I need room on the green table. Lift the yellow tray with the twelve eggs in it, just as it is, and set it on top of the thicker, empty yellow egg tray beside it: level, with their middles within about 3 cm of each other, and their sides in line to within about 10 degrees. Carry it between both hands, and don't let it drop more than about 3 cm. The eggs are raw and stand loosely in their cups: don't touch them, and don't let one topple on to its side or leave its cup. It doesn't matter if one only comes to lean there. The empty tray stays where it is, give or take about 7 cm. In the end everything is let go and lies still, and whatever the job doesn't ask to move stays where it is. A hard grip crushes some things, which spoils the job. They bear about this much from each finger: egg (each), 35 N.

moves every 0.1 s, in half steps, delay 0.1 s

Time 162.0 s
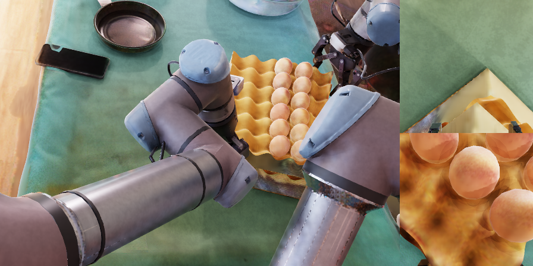C551 R614697449482598496445493583082 L552696392534593515439510579074

R508466507 L494470492500500500506
R511452507 L490452490
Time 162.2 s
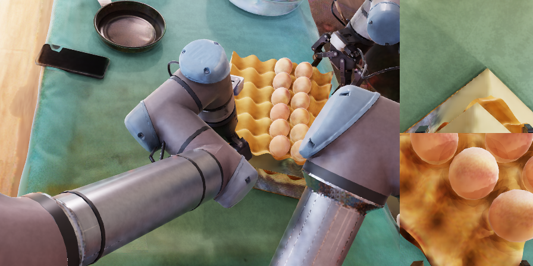C551 R614696450482598496445493583088 L552696392534593515439510579087

R512426509 L489424489
R513402510 L489404489
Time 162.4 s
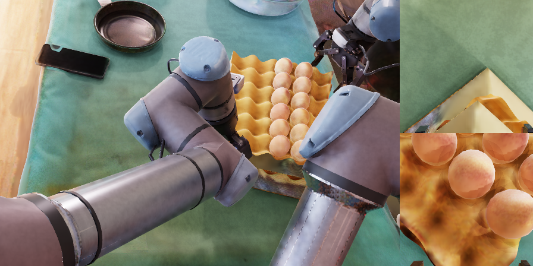C551 R615692450482598496445493583088 L551693391534593515439510578087

R512394509 L490392490
R511392507 L492388493
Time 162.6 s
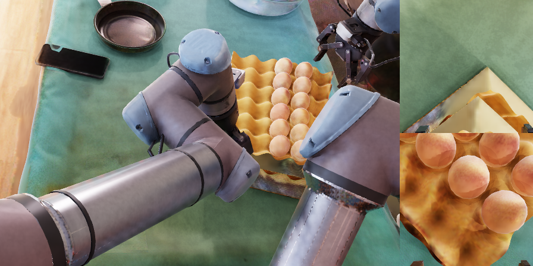C551 R615686451482598496445493583088 L550687391534593515439510578087

R508418504 L494414495
R506444501 L498442497
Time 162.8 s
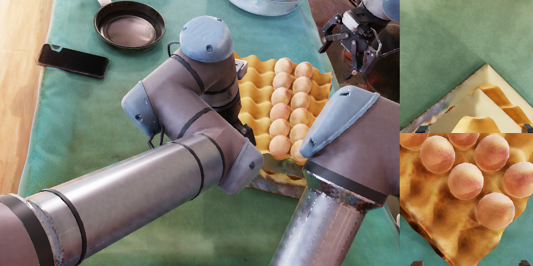C551 R616680451482598496445493583088 L550681390534593515439510578087

R503468500 L499466498
R503482500 L499480498
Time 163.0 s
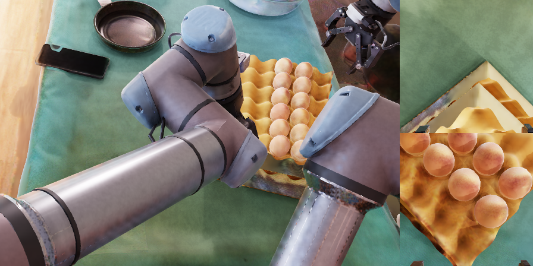C551 R616677451482598496445493583088 L550678390534593515439510578087

R503492500 L499488498
R503496500 L499492498
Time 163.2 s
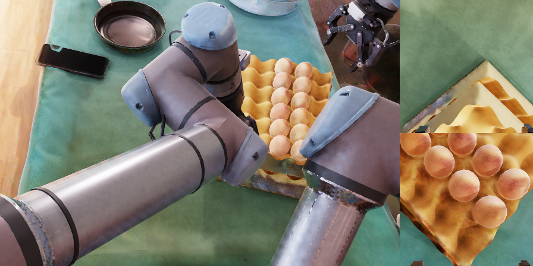C551 R616676451482598496445493583088 L550677390534593515439510578087

L500494500
hold
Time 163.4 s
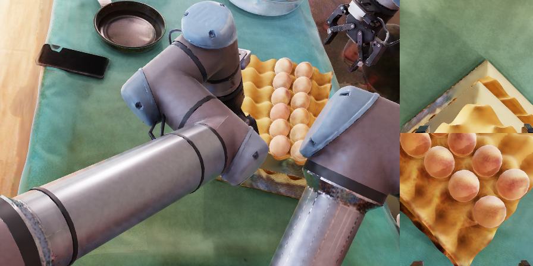C551 R616676451482598496445493583088 L550676390534593515439510579087

hold
hold
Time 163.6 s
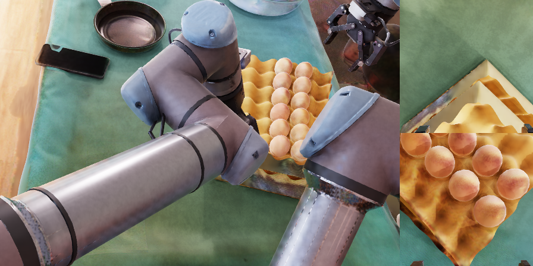C551 R616676451482598496445493583088 L550676390534593515439510579087

hold
hold
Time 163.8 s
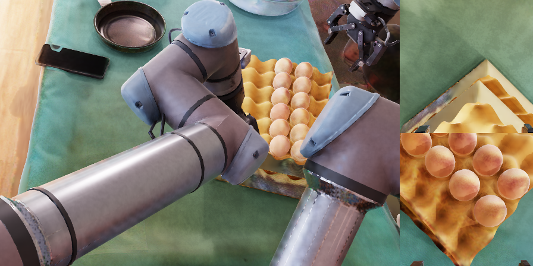C551 R616676451482598496445493583088 L550676390534593515439510579087

hold
hold
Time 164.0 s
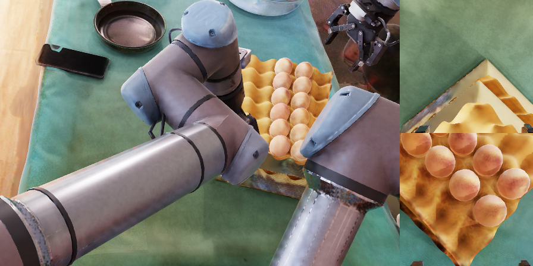C551 R616676451482598496445493583088 L550676390534593515439510579087

hold
hold
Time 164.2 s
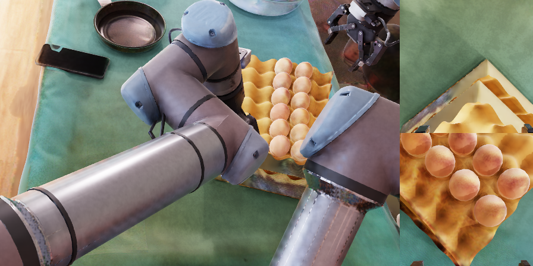C551 R617676451482598496445493583088 L550676390534593515439510579087

hold
hold
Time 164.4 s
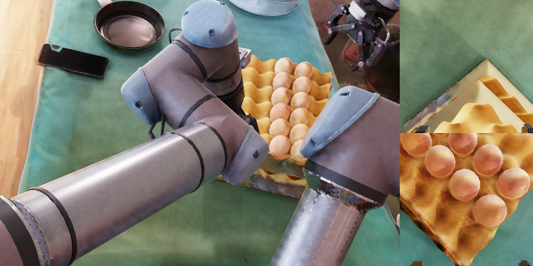C551 R616676451482598496445493583088 L550676390534593515439510579087

hold
hold
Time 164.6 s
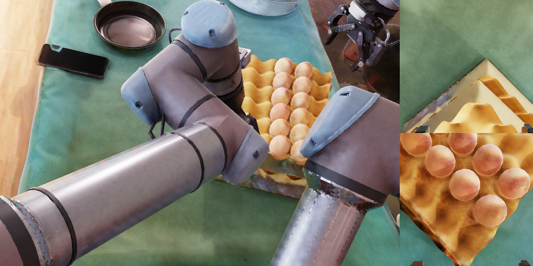C551 R616676451482598496445493583088 L550676390534593515439510579087

hold
hold
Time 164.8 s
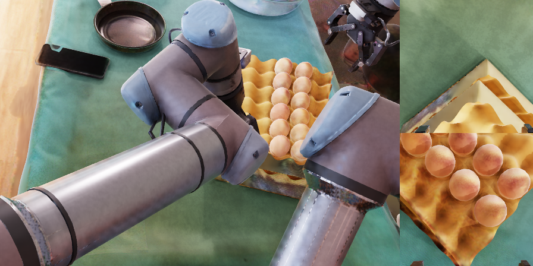C551 R616676451482598496445493583088 L550676390534593515439510579087

done
